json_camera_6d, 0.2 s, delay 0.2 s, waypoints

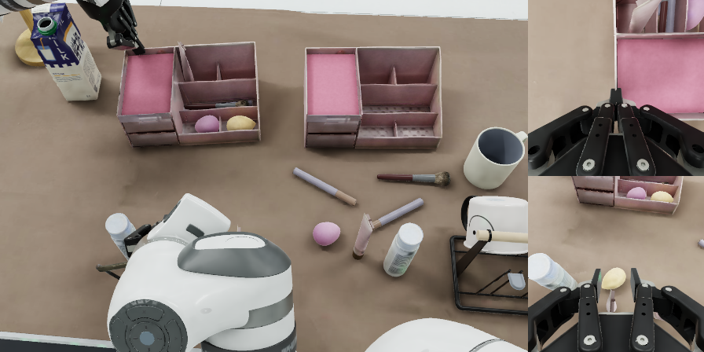R -127 67 784, -8 -22 97, 98 -18 4, 37. L -251 -254 1027, 30 47 83, 3 86 -51, 3. Camera 863, -4 -50 -86
{"right": {"position": [-0.127, 0.067, 0.784], "rotation": [-0.166, -0.959, -0.229, 0.982, -0.181, 0.044], "gripper": 0.037}, "left": {"position": [-0.251, -0.254, 1.027], "rotation": [0.954, -0.175, -0.244, 0.029, 0.863, -0.505], "gripper": 0.003}}

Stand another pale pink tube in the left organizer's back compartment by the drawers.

{"right": {"position": [-0.132, 0.073, 0.765], "rotation": [-0.156, -0.953, -0.258, 0.983, -0.175, 0.052], "gripper": 0.038}, "left": {"position": [-0.252, -0.254, 1.027], "rotation": [0.956, -0.174, -0.238, 0.031, 0.862, -0.506], "gripper": 0.000}}
